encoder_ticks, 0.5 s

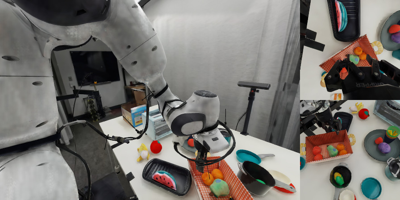R joints 16 7 -22 -143 20 157 44, 500 -57 151, 14 7 -99, 91 37 16, 66. Camera 110 -280 590, 52 80 -29, 82 -56 -9
2228,2128,1797,418,2278,3839,2549,66

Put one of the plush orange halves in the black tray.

2171,2200,1859,458,2423,3892,2400,66
